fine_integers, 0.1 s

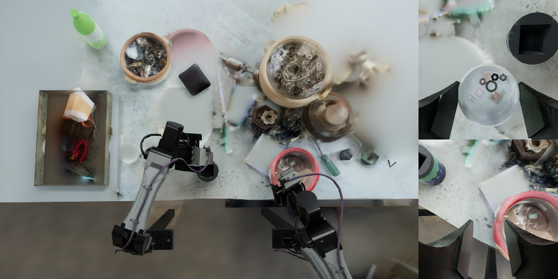R 240 -185 224, 67 41 -62, 49 -87 -5, 42. L 356 116 168, 6 -59 -81, -99 6 -12, 80. Camera 294 51 1306, 9 0 -100, -1 -100 0
23999,-18462,22427,-25405,-6281,-12000,4212,35552,11607,16799,17925,-19866,7052,7975

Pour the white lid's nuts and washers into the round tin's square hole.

21987,-23389,21977,-27120,-4226,-12095,4242,32105,11038,16982,16100,-20878,5183,3921
